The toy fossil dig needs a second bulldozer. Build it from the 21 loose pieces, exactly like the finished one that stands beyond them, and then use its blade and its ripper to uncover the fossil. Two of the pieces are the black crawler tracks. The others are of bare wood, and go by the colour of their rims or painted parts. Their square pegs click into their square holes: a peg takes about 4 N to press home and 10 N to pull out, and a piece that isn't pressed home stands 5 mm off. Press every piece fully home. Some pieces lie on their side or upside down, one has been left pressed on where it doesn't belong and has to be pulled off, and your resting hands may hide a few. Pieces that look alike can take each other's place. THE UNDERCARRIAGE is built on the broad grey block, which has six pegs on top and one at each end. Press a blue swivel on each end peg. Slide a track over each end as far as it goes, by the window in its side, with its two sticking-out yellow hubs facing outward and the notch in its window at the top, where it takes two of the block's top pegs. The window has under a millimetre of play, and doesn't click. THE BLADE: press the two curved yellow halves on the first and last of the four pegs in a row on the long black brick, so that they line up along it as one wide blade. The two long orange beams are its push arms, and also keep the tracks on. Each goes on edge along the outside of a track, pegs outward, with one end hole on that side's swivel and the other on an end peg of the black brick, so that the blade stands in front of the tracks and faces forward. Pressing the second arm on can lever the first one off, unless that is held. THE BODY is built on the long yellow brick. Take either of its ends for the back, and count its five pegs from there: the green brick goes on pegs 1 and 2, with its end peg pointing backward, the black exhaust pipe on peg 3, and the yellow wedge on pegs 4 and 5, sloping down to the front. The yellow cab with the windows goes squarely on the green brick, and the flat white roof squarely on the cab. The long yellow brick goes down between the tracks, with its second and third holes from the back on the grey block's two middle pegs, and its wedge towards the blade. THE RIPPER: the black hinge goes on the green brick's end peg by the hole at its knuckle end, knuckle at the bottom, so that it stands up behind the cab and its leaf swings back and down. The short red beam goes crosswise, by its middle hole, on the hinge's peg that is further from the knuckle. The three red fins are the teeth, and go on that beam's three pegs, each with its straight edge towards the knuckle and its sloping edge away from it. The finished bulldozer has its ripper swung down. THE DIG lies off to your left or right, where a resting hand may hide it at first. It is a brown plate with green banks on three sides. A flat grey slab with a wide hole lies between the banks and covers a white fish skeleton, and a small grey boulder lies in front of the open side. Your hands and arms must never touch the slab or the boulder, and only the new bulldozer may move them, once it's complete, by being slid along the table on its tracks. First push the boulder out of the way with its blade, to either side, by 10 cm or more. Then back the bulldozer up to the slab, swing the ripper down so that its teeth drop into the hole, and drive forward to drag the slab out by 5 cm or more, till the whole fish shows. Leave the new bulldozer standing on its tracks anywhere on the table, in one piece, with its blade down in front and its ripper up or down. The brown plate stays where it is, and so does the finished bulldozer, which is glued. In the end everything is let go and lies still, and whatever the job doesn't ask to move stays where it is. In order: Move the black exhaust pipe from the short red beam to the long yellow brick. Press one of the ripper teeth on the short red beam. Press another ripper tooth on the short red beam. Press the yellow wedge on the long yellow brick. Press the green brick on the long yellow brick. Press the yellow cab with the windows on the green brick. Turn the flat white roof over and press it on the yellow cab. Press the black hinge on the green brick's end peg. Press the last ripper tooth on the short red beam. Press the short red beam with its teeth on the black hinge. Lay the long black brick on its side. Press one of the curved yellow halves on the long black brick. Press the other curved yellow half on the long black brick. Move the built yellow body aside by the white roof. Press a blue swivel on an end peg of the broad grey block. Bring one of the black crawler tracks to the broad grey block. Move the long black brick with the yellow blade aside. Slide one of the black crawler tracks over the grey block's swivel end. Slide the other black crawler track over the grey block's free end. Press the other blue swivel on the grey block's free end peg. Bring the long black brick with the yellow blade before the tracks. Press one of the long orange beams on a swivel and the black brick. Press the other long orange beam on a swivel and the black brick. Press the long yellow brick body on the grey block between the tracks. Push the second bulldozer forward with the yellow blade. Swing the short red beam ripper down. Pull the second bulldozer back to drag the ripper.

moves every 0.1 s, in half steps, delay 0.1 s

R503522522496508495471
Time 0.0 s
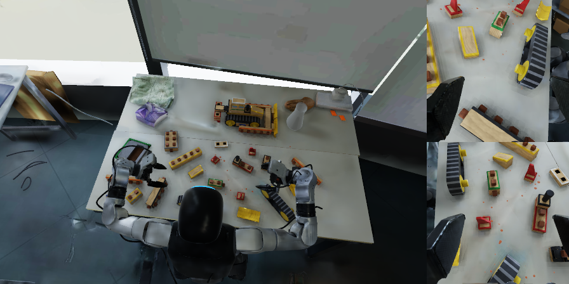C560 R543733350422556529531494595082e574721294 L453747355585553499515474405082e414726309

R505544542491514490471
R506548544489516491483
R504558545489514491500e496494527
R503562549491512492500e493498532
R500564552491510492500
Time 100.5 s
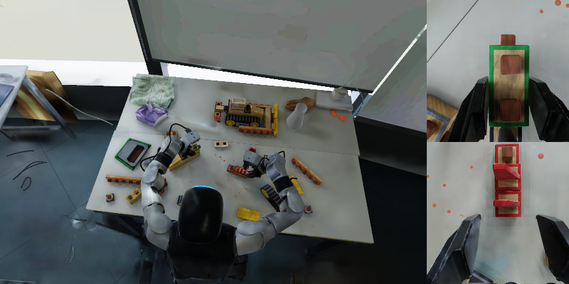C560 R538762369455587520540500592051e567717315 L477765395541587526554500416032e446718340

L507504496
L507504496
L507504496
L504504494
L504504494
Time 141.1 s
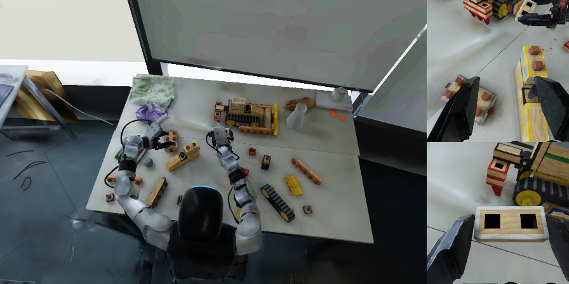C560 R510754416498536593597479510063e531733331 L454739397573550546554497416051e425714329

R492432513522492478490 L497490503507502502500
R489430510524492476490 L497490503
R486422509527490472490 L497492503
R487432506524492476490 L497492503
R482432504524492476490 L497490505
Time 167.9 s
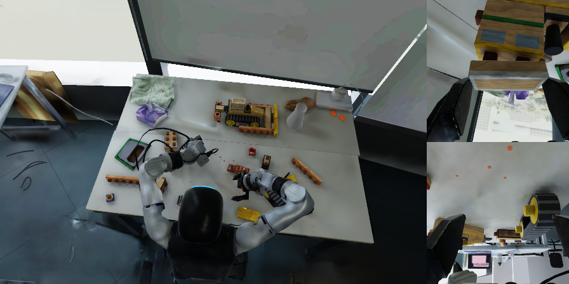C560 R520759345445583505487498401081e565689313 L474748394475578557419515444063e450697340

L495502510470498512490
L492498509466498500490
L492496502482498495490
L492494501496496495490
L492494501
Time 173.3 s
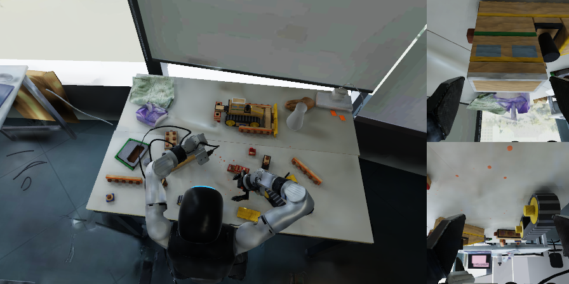C560 R520759345445583505487498401081e565689313 L474751394473587541417500445082e455699341

L493486511504496501500
L493488511504496501500
L493486511506496500500
L497468503504496501500
L501450497504496501500
L501444497503486489500
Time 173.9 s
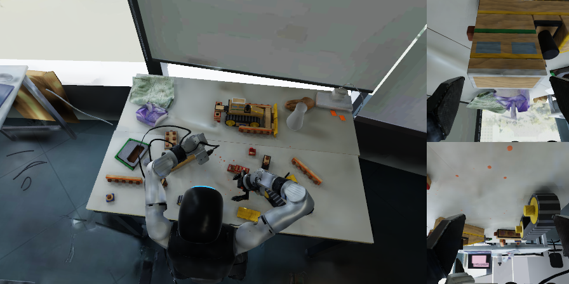C560 R520759345445583505487498401081e565689313 L474749394472587542417500445082e455698341

L499448498499476477500
L496454499496468468472
L494456500497464465472
L490460501497464465484
L489464499497464465500
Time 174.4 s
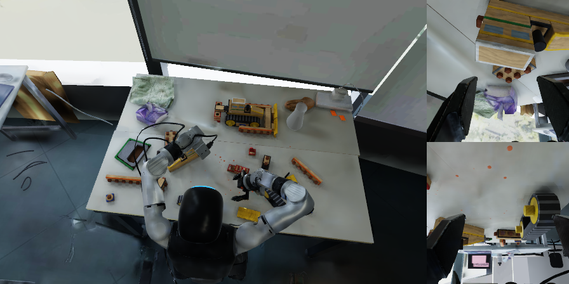C560 R520759345445583505487498401081e565689313 L474742392480591535426510433056e452694340

L489468499497466465500
L487470498497464463500
L488478495495466464500
L486482494495466464500
L485490492495466466500e471490488
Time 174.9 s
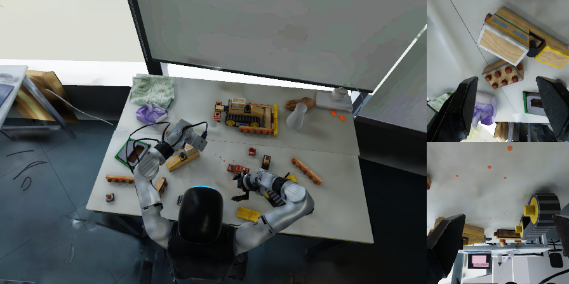C560 R520759345445583505487498401081e565689313 L471737390497596528452523416055e446693338

L486492494495466466500e470492486
L483498493493468466500
L482498495493466465500
L484500495495466464500
L486502496495468464500
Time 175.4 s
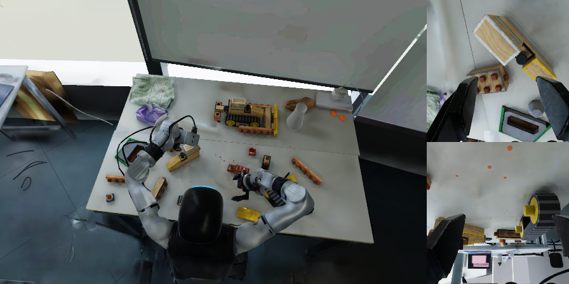C560 R520759345445583505487498401081e565689313 L467737388515596524479526406055e438693335

L486506496495468466500
L489506497495468466500
L491508499495468464500
L489510499497468463500
L492512501497468463500
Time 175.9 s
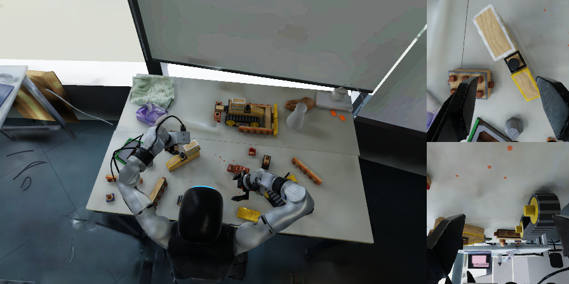C560 R520759345445583505487498401081e565689313 L464741386533591524509522403055e431697332

L492512502497468463500
L497514503497468463500
L497516505497468463500
L500516506497470465500
L503512510497474470500
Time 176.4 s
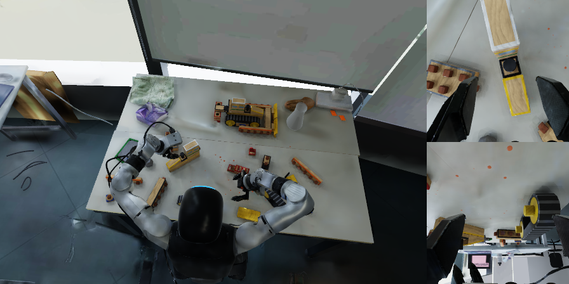C560 R520759345445583505487498401081e565689313 L461747385548583529536512407055e425702328

L504504511500478475500
L504500511501482479500
L503502510500482481500
L503502510500484481500
L503502510501484483500
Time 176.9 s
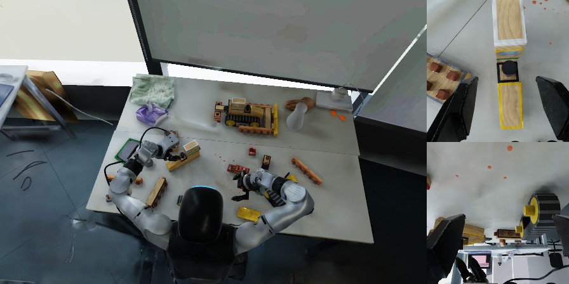C560 R520759345445583505487498401081e565689313 L462751386555576534549503413055e423705327

L502500512501486485500
L501494510503492491500
L499490511504496494500
L499490509
L496490508
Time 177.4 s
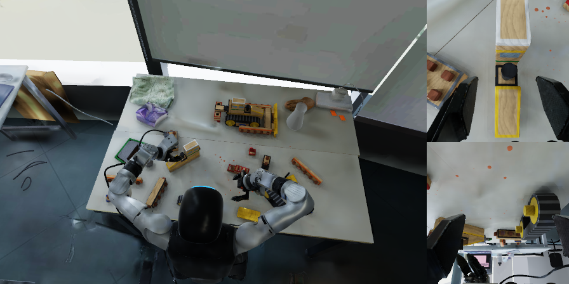C560 R520759345445583505487498401081e565689313 L462753386558573536555498416055e422707326

L496492508
L496490508
L496490508
L496492508
L497490509
L497490509
L496492508
L498492507
L498490507
R475488514508496506472 L504496507
R450476527519492513472 L513502508503496495500
R437468533522490516483 L517506507503496495500
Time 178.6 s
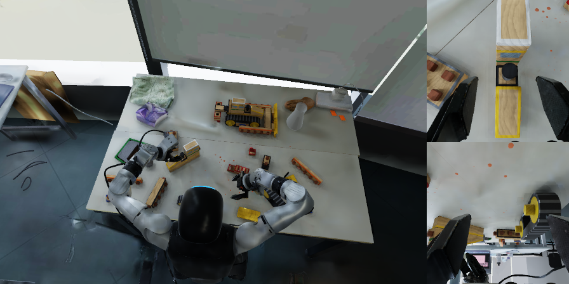C560 R518759346444583506490500401063e564689313 L463754386558572537555499416055e422708326

R433460532523490520500 L518506509503498495500
R429456529522490522500 L515504514
R429456529523492524500 L514504517
R430452525521492525500 L514512523
R430446523521492527500 L517522526
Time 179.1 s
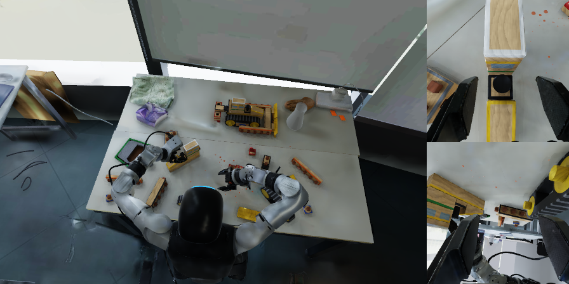C560 R505752351434574512496513401053e561689318 L467756386560571536554497416055e424710328

R431444520521492527500 L519526527
R430442516520494529500 L512522525
R431438514518494530500e478490517 L507518523
R434436511516494531500e478488516 L505514522
R437434508514496531500 L502512518
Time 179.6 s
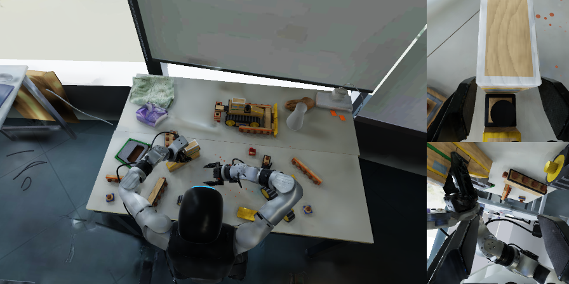C560 R488741354419557516500527404053e557689322 L473762390561571536554496416055e428714332

R444432508514498531500 L501508516
R445430505514498531500 L499506515
R446426501512496532500 L500504513
R445422499511496534500 L495502512
R451424497510496532500 L497500511
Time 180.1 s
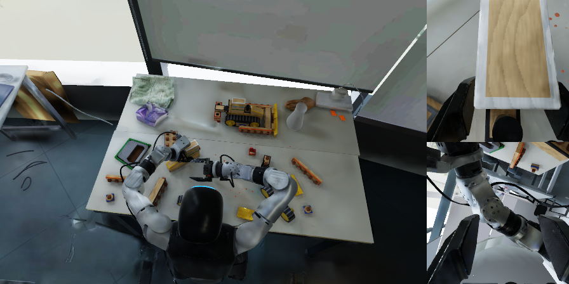C560 R476729354409537518496535407053e554688325 L474765391560571537555497416055e431716333

R455422496509498535500 L495498510
R456416495510500537500 L494498508
R463422495507500535500 L494496508
R467416494507498535500 L494496508503498501460
R470412493506498538500e483492507 L492496509503498501460
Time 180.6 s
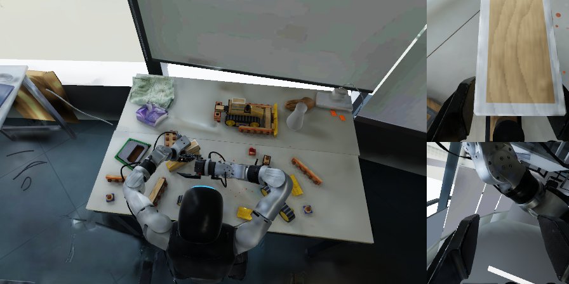C560 R467715353403514517489539408053e551689327 L475765391560571537555497416048e431716334

R475418493505500534500e483490506 L494496508503498501460
R483416493503500537500 L494496508502498499470
R488412495500502538500 L494496508502498499470
R489420493501500535500 L494496508502498499470
R496416495501502535500 L494498508
